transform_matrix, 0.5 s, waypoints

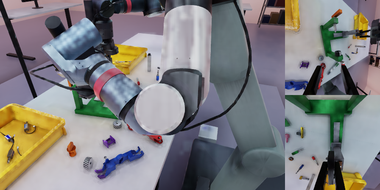R 411 -49 171, 0 1 -100, 98 18 0, 14. L 285 216 207, 26 -55 -79, 1 -82 58, 45. Camera -87 676 538, 33 -77 -54, -92 -39 -1
right matrix: -0.182 0.983 0.002 0.411 0.983 0.182 0.014 -0.049 0.013 0.005 -1.000 0.171; gripper: 0.014
left matrix: 0.967 0.014 0.256 0.285 0.159 -0.818 -0.553 0.216 0.201 0.575 -0.793 0.207; gripper: 0.045

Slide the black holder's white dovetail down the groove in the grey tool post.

right matrix: -0.185 0.983 0.005 0.412 0.983 0.185 0.011 -0.049 0.010 0.007 -1.000 0.167; gripper: 0.000
left matrix: 0.967 0.015 0.256 0.285 0.159 -0.818 -0.553 0.216 0.201 0.575 -0.793 0.206
